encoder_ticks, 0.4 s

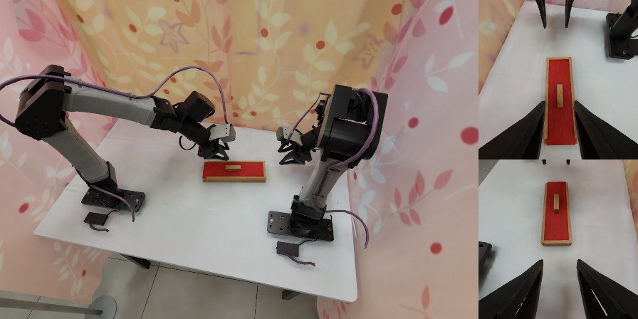R joints -10 93 53 -68 -41 -116, 214 -238 98, -11 68 -72, 99 15 0, 47. L joints -56 89 53 -15 17 20, 180 -44 124, 9 -66 -74, -99 -14 1, 39. Camera -277 -162 707, 60 9 -80, 15 -99 0
1930,3101,2646,1278,1585,734,47,1412,3056,2648,1872,2247,2273,39

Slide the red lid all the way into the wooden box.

1928,3102,2646,1283,1603,730,46,1409,3062,2648,1856,2234,2272,40
